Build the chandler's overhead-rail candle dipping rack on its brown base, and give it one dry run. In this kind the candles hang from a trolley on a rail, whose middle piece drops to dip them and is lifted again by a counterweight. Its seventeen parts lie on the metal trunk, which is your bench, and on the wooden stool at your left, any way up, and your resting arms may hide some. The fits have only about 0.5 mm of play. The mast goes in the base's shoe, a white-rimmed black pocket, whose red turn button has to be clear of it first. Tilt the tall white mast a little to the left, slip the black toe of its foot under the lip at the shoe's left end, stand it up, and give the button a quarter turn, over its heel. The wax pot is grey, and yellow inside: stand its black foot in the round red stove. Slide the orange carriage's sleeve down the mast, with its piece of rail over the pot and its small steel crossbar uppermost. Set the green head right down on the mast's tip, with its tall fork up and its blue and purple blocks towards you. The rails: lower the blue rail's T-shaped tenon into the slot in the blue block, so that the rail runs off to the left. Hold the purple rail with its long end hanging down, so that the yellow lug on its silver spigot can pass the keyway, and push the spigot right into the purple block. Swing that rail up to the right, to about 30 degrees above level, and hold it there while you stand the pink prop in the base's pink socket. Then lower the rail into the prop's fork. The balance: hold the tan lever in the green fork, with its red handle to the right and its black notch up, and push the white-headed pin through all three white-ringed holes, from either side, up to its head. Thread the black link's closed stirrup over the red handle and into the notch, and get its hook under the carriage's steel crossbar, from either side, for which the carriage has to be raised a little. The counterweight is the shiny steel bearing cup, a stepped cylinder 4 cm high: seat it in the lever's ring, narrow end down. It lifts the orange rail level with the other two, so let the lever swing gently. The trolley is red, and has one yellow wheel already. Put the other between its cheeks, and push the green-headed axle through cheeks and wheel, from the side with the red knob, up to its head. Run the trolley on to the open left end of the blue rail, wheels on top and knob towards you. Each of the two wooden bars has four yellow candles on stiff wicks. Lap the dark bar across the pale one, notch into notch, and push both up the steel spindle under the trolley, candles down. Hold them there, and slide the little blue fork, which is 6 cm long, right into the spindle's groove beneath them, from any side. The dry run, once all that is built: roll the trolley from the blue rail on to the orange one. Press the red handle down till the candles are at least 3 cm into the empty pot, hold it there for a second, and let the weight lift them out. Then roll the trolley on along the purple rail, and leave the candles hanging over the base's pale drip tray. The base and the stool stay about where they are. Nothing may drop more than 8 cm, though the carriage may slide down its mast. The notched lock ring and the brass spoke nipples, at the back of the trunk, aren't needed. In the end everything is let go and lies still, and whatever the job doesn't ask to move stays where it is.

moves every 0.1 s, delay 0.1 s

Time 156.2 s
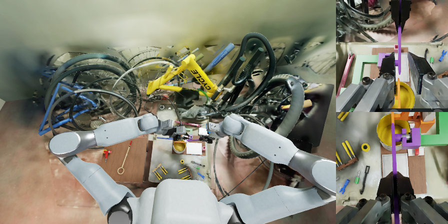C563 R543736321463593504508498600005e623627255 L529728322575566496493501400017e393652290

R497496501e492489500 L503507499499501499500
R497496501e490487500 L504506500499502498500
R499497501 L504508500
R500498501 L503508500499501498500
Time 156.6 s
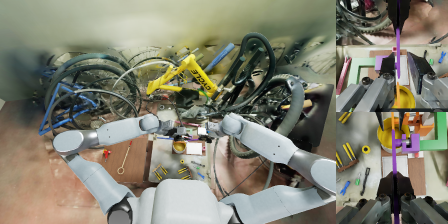C563 R542735321462593504507498600005e621625255 L531730321576564494491500400017e394653292

R499497501 L504507500
R499497501 L503508500499501498500
R499497501e493491499 L503504500
R500498501e493492499 L500503500
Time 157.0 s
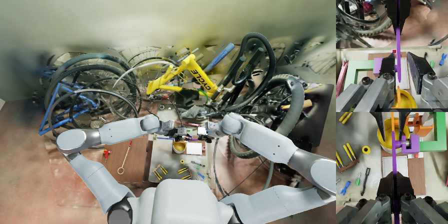C563 R541734321462593504507498600005e621624255 L532732321578562492490500401017e395655294

R502500501
hold
hold
hold
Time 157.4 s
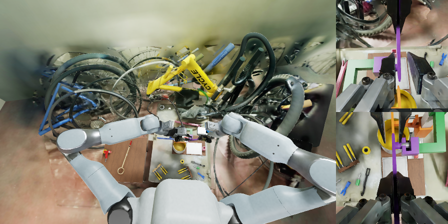C563 R541734321462593504507498600005e619622255 L532732321578562492490500401017e395655294

L506504500500499500500
L511507500500498500500
L509506499
L507505499
L507505501500499500500
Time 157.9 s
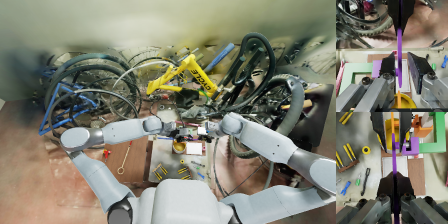C563 R541734321462593504507498600005e619622255 L535735321578562493491500400017e397656296

L507504501
L505502501
L505502501
L506503501
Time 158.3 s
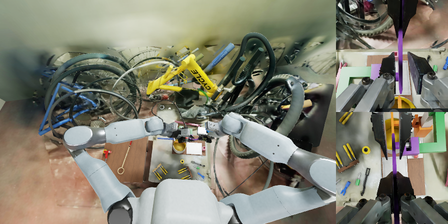C563 R542734321462593505507498600005e619622255 L538736321578562493492500400017e399657298

L506504500
L505503500
L503501500
hold
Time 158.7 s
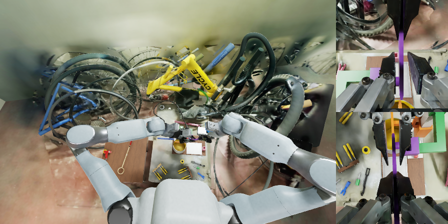C563 R542734321462593505507498600005e619622255 L540738321578562493492500400017e400657299

L501499501500499500495
L500500501500499500495
L500500500500500500495
L500500500500500500495
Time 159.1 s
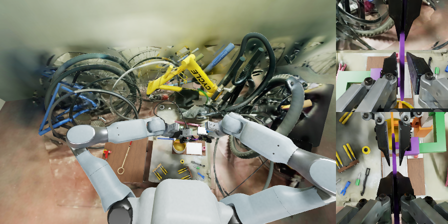C563 R542734321462593505507498600005e619622255 L540738321578562494492500400013e400657299

L500500500500500500495
L500500500500500500495
L500500500500500500495
hold
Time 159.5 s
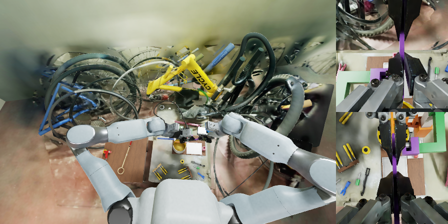C563 R542734321462593505507498600005e619622255 L540738321578562494492500400005e400657299

hold
hold
L500500500500500500509
hold
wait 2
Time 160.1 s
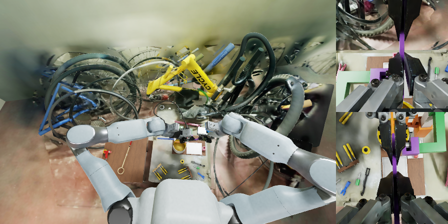C563 R542734321462593505507498600005e619622255 L540738321578562494492500400005e400657299

R500500500500500500515 L500500500500500500490
R500500500500500500515
R500500500500500500510
hold
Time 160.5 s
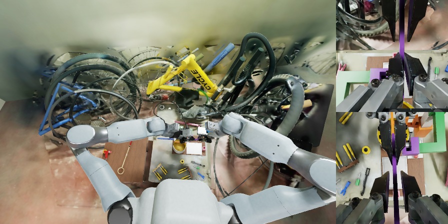C563 R542734321462593505507498600017e619622255 L540738321578562494492500400004e400657299

hold
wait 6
R505488499
R510477498
R510472503502499500500
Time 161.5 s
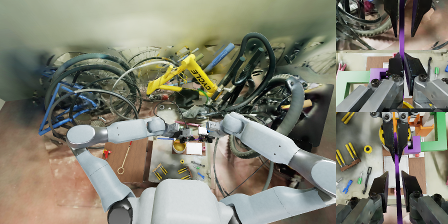C563 R543731320462593504507499600018e620622253 L540738321578562494492500400005e400657299

R510473504502498499500
R507479509505493499500
R505485514508488498500
R504494515510486497500
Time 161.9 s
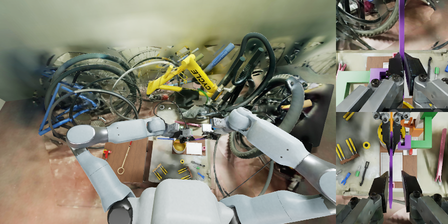C563 R547722323464593506499494600018e620620248 L540738321578562494492500400005e400657299

R503498516511485497500
R502503515510485497500
R502506515510485496500
R502508514510485496507
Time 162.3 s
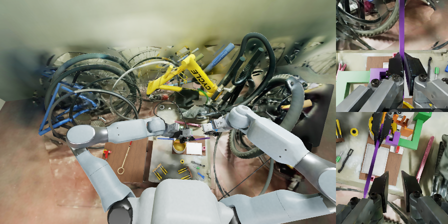C563 R549722330467593514474477594018e620620249 L540738321578562494492500400005e400657299

R502510514510485496507
R504512513509484496508
R504514513508484496505
R505514515509485496506
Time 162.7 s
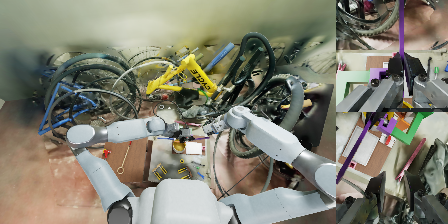C563 R550726336469593519454467583026e620621252 L540738321578562494492500400005e400657299

R506515515509485496505
R506516515508484497506
R507517516507484497500
R507518517507484497506
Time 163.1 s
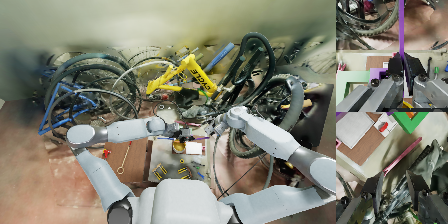C563 R553733344469592525432460561033e620625257 L540738321578562494492500400005e400657299

R506518517507484497505
R505519517507484497507
R504520517508484497505
R502522514508484497507
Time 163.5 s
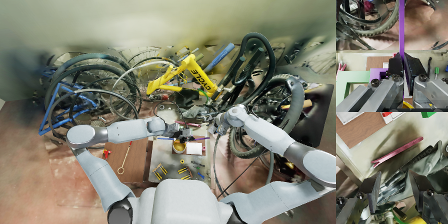C563 R556739350467590528419458540039e621628261 L540738321578562494492500400005e400657299

R501524512508484496505
R498525511509485496506
R497525509509486496500
R495526506509486495500
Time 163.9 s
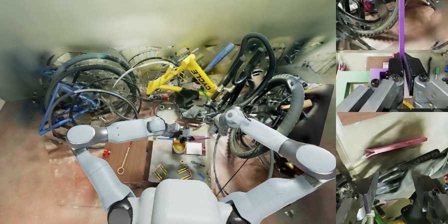C563 R557749356466588533409460514046e622634267 L540738321578562494492500400005e400657299

R493527505509485495500
R491528503509485495500
R492529502510486495500
R491530500510486495500
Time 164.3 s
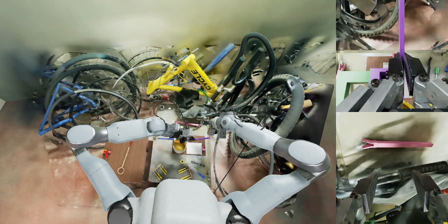C563 R555759361466585540406468488047e621639272 L540738321578562494492500400005e400657299

R491531499509486494500
R491530499509486494500
R492529500510486494500
R494528500509488494500
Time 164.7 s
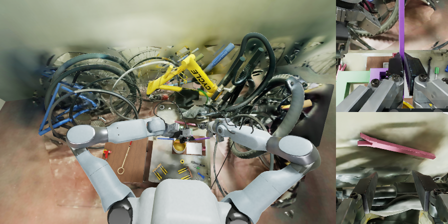C563 R552770362464581546409480464047e619644278 L540738321578562494492500400005e400657299

R495524500507491494500
R495519500506492495500
R497511499503495498500e500509505
R499510499502497498500e501509503
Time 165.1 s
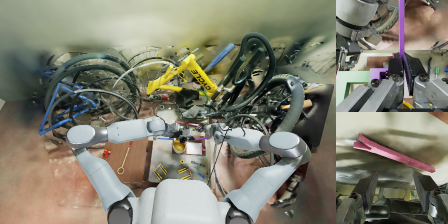C563 R550778363463578550414491450047e616648284 L540738321578562494492500400005e400657299

R498509501504496498500
R496509500503496498500
R498509500502497498500
R497508501503496498500
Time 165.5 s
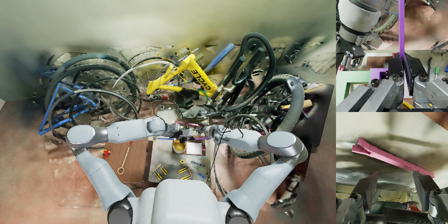C563 R549781363463577552416496446047e616651286 L540738321578562494492500400005e400657299

R498509500503496498500
R498509499502497498500
R499505499
R499502499
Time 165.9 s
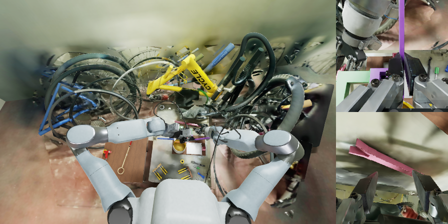C563 R548784364462576553419500442047e615653288 L540738321578562494492500400005e400657299

hold
hold
R499502502
R498504504
R498505506
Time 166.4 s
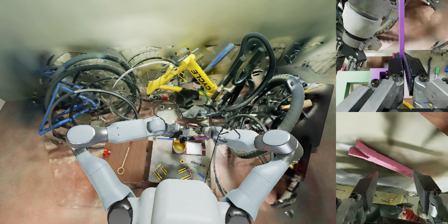C563 R548785364463576553419501442047e614654288 L540738321578562494492500400005e400657299

R497504505
R498504505501500501505
R497504505501499501505
R498506505
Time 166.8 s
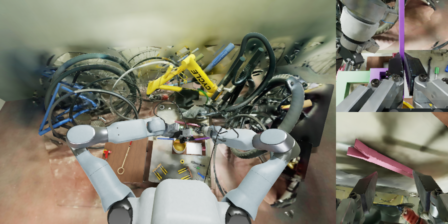C563 R548787366462575554419501442050e613655290 L540738321578562494492500400005e400657299

R498504506
R498504506
R497505505
R496505505
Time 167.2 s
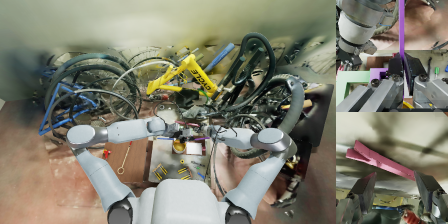C563 R547789368462575554419501441052e612657291 L540738321578562494492500400005e400657299

R497504504
R497504504
R497504504
R496505504
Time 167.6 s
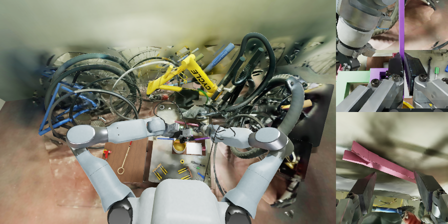C563 R546791370462575554419501441052e610659293 L540738321578562494492500400005e400657299

R497503503
R496504501500498500500
R496504500500495500500
R497502496500491500491
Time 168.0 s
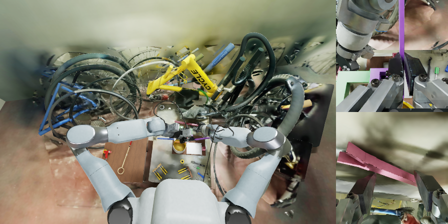C563 R545792370460575553421501439052e609660294 L540738321578562494492500400005e400657299

R500500494500488500491
R502499496500492500493
R503500497500495499492
R499499495500492500493
